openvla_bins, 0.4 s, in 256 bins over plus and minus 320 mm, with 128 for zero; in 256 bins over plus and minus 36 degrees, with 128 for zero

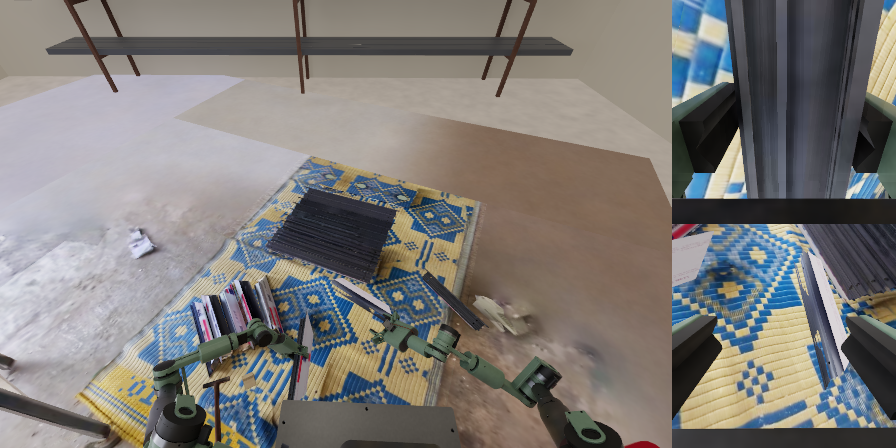R 173 410 1208, -44 0 90, 69 -64 34, 73. L -160 595 1314, 44 64 63, 90 -29 -34, 52. Camera 1418, -1 -70 -72

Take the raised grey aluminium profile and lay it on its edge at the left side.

128 128 128 128 128 128 255 126 129 130 128 128 128 34
